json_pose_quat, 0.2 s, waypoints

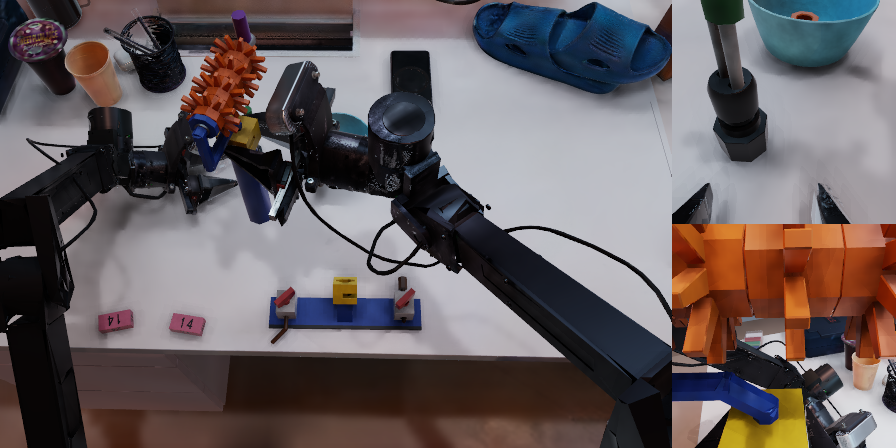R 386 135 319, 24 97 -1, 97 -24 -4, 34. L 532 223 20, 32 -84 -43, -92 -38 5, 50. Camera 17 -3 843, 46 5 -89, 5 -100 -3
{"right": {"position": [0.386, 0.135, 0.319], "rotation": [0.446, -0.569, -0.426, -0.543], "gripper": 0.034}, "left": {"position": [0.532, 0.223, 0.020], "rotation": [0.314, 0.712, -0.458, 0.430], "gripper": 0.050}}

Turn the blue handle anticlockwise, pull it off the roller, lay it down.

{"right": {"position": [0.397, 0.121, 0.311], "rotation": [0.453, -0.611, -0.386, -0.522], "gripper": 0.023}, "left": {"position": [0.508, 0.229, 0.046], "rotation": [0.308, 0.716, -0.455, 0.431], "gripper": 0.052}}
